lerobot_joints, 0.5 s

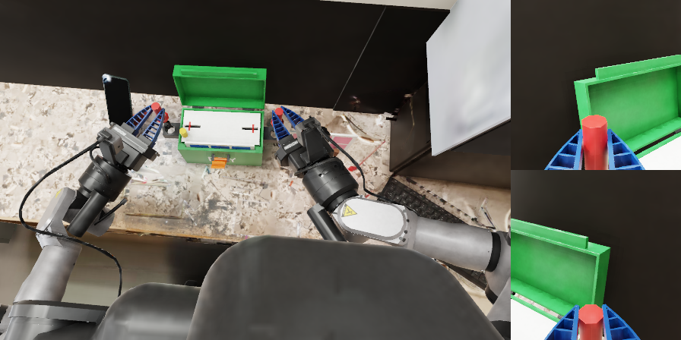R joints -40 -51 75 -116 46 44 9, 441 -11 224, 82 54 -20, 55 -84 0, 18. L joints 7 38 -7 -83 -11 -40 49, 433 268 208, 86 -50 9, -50 -87 0, 19. Camera 125 17 914, 26 2 -97, 8 -100 0
{"right_j1.pos": -40.1, "right_j2.pos": -50.9, "right_j3.pos": 75.2, "right_j4.pos": -115.6, "right_j5.pos": 46.4, "right_j6.pos": 44.1, "right_j7.pos": 9.0, "right_grip.pos": 17, "left_j1.pos": 6.6, "left_j2.pos": 38.0, "left_j3.pos": -7.2, "left_j4.pos": -83.2, "left_j5.pos": -11.2, "left_j6.pos": -40.2, "left_j7.pos": 48.5, "left_grip.pos": 18}

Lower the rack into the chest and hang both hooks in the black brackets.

{"right_j1.pos": -39.1, "right_j2.pos": -49.8, "right_j3.pos": 75.3, "right_j4.pos": -113.3, "right_j5.pos": 48.9, "right_j6.pos": 43.1, "right_j7.pos": 10.7, "right_grip.pos": 0, "left_j1.pos": 4.9, "left_j2.pos": 36.8, "left_j3.pos": -7.6, "left_j4.pos": -78.5, "left_j5.pos": -11.5, "left_j6.pos": -43.7, "left_j7.pos": 49.6, "left_grip.pos": 0}
